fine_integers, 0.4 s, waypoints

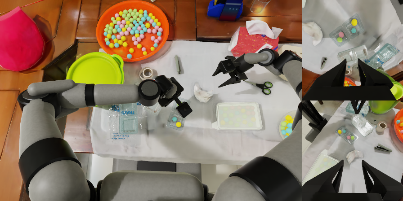R 402 -236 146, -28 61 -74, 91 42 0, 49. L 323 -34 135, 0 1 -100, -66 75 0, 31. Camera 86 -13 907, 28 5 -96, 4 -100 -4
40245,-23626,14588,-13404,-20816,-5079,4939,32310,-3391,13494,-11038,29330,106,3128

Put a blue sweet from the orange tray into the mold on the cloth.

40251,-23645,14570,-13450,-20821,-5072,5046,32070,-3413,13396,-11037,29480,-3,3252
